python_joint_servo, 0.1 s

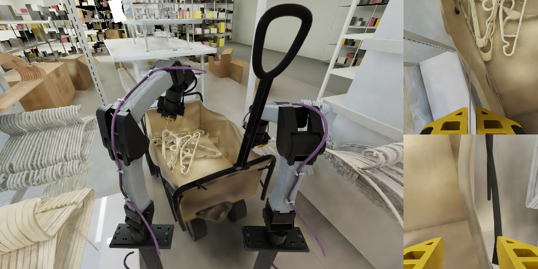R joints 2 94 73 -50 4 -16, 366 -225 451, 32 -5 -95, 28 -95 14, 39. L joints -25 95 114 -92 -27 -21, 322 163 633, 42 30 -85, 6 -95 -31, 2. Camera -321 3 975, 84 3 -55, 3 -100 -1
right.servo_j([0.042, 1.648, 1.279, -0.876, 0.064, -0.271])
right.gripper.move(0.039)
left.servo_j([-0.443, 1.661, 1.982, -1.604, -0.478, -0.365])
left.gripper.move(0.002)

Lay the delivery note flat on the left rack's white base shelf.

right.servo_j([0.040, 1.587, 1.340, -0.976, 0.047, -0.267])
right.gripper.move(0.040)
left.servo_j([-0.360, 1.564, 1.849, -1.536, -0.422, -0.244])
left.gripper.move(0.000)
